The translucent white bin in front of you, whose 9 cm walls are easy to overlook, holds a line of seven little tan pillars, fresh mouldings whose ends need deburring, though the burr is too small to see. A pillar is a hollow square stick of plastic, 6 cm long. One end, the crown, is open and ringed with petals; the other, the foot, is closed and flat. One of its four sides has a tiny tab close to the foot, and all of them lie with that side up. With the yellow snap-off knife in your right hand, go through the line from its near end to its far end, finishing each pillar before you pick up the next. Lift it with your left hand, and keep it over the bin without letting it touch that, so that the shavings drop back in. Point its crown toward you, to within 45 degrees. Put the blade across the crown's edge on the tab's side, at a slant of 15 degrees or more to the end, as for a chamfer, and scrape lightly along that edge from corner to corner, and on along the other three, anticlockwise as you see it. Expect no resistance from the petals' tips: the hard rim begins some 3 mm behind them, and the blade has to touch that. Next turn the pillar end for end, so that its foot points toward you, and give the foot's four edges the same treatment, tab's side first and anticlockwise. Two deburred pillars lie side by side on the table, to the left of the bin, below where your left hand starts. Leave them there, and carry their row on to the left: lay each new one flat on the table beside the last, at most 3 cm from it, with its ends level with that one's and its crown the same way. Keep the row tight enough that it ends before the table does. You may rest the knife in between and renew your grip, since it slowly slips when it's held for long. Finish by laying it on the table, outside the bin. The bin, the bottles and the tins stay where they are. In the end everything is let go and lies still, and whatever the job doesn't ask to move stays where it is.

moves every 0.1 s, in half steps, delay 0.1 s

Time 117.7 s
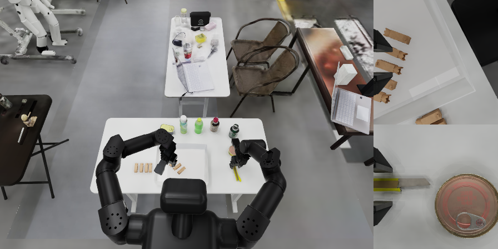C557 R585840386499600500599501516041e598727333 L481817379500600500411500545030e422725347

L545524500499518502500
L553528495500522500500
L540526497500520500500
L531526496499520502500
L527526498499520502500
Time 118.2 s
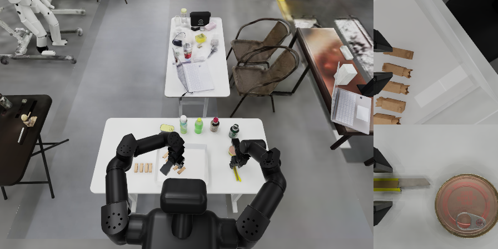C557 R585840386499600500599501516041e598727333 L491823379500600501420500560030e434727349

L520524498500520500500
L515522498500520500500e529516499
L508514498499512502500e518514497
L512512496498508499500
L510512499500510500500
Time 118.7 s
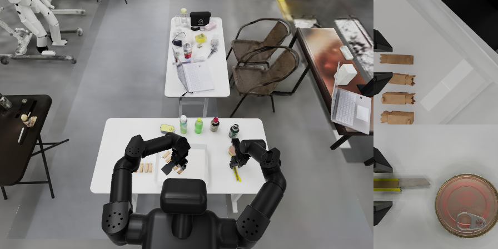C557 R585840386499600500599501516041e598727333 L494828379500600501429499570030e441730349

L507510497500508500500
L504510498
L503514499
L503510499
L503508499
